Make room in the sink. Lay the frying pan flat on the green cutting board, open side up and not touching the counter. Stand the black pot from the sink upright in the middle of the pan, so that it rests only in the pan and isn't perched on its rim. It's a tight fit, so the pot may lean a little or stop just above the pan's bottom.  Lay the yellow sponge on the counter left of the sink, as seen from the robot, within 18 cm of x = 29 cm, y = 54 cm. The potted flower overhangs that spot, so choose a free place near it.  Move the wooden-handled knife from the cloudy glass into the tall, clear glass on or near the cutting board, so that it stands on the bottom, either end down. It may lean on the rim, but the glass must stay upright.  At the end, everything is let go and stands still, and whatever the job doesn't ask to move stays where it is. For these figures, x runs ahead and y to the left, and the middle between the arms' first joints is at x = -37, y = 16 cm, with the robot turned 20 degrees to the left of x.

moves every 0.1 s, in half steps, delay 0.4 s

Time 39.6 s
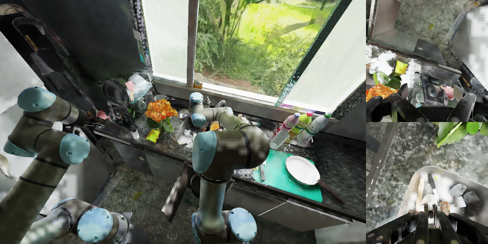C549 R515715416492600500498500600011 L393643368500590543400500499088

R523392488500506515490
R524390476501510513490
R523390454501520506490
R523390444501524502490
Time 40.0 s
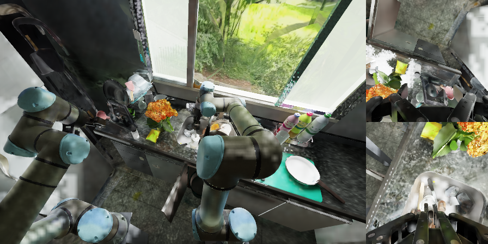C549 R519696417479598499499500600011 L393643368500590543400500499088

R520390432500528500490
R522392431500528500490
R523390433500528500490
R523390435502528499490
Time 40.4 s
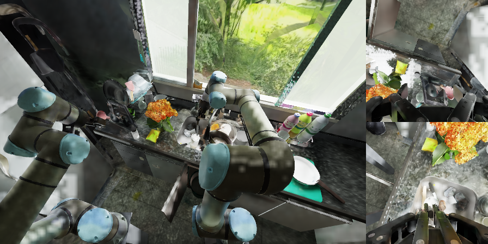C549 R524676410474597502509500600011 L393643368500590543400500499088

R522394436502526499490
R522398436502526499490
R518416448500522500490
R516430458500518500490
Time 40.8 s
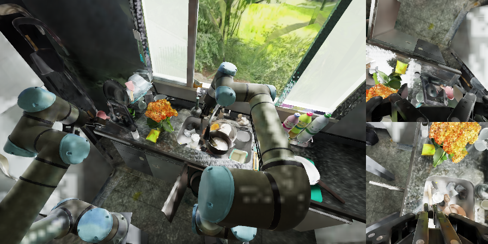C549 R527657397475597506526501597010 L393643368500590543400500499088

R508462479500508500490
R502482490
hold
hold
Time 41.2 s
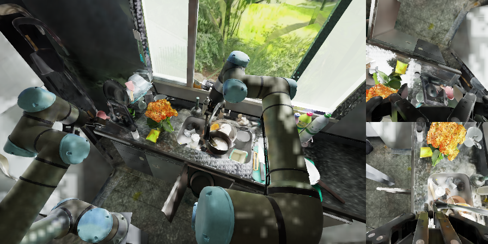C549 R531641387476597510540500592010 L393643368500590543400500499088

R516500512500508500490
R566504545502526499490
R639512587502552499490
R718520615502578499490
R785528618500598500490
